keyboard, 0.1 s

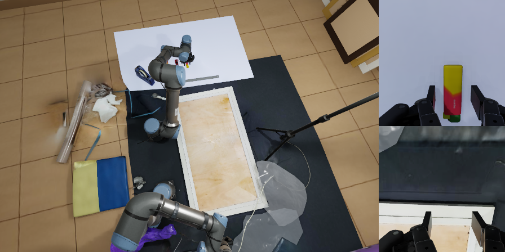R 179 1236 -362, -3 100 8, -97 -1 -25, 50. L -22 1414 1033, 0 100 0, -98 0 -20, 45. Camera 1435, 0 96 28, 100 0 0

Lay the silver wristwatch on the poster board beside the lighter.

R> x1 L> r3 x1
